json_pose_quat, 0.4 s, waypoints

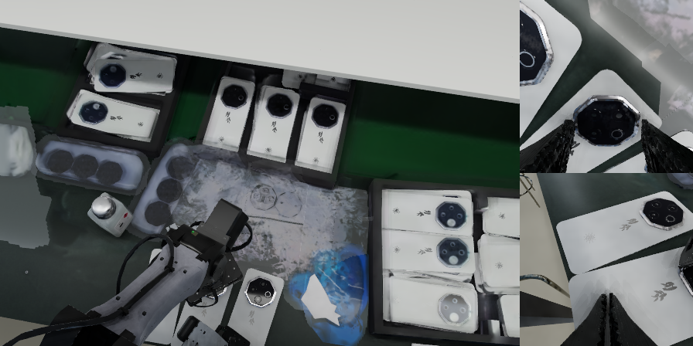R 134 126 15, 35 71 -61, 90 -43 1, 6. L 240 114 19, 1 0 -100, 60 -80 0, 59. Camera 102 3 951, 36 5 -93, 15 -99 0
{"right": {"position": [0.134, 0.126, 0.015], "rotation": [0.232, -0.758, -0.479, -0.377], "gripper": 0.006}, "left": {"position": [0.240, 0.114, 0.019], "rotation": [0.002, 0.948, 0.318, 0.002], "gripper": 0.059}}

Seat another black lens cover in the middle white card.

{"right": {"position": [0.133, 0.126, 0.013], "rotation": [0.229, -0.761, -0.484, -0.366], "gripper": 0.005}, "left": {"position": [0.240, 0.113, 0.027], "gripper": 0.058}}
